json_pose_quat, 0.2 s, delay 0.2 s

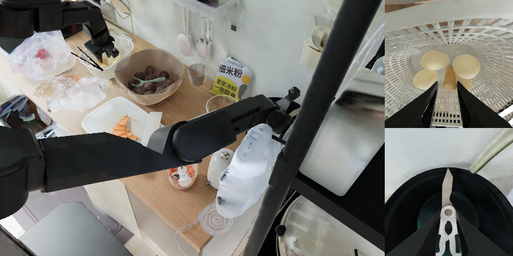R 719 -381 114, 61 -16 -78, -24 -97 1, 30. L 573 366 59, 7 8 -99, -100 1 -7, 38. Camera 13 -628 940, 47 42 -78, 67 -74 0
{"right": {"position": [0.719, -0.381, 0.114], "rotation": [0.045, 0.936, -0.115, 0.329], "gripper": 0.030}, "left": {"position": [0.573, 0.366, 0.059], "rotation": [0.055, -0.705, 0.707, 0.003], "gripper": 0.038}}

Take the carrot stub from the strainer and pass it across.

{"right": {"position": [0.718, -0.382, 0.112], "rotation": [0.045, 0.936, -0.116, 0.329], "gripper": 0.012}, "left": {"position": [0.570, 0.365, 0.053], "rotation": [0.055, -0.705, 0.707, 0.009], "gripper": 0.037}}
